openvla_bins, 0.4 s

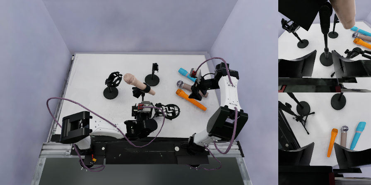R 314 -7 891, -64 11 76, 44 -76 48, 73. L 13 73 867, 1 -82 57, 100 3 3, 55. Camera 966, 0 -50 -87

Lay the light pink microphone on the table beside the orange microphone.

92 117 99 138 93 124 219 118 130 116 126 155 156 249
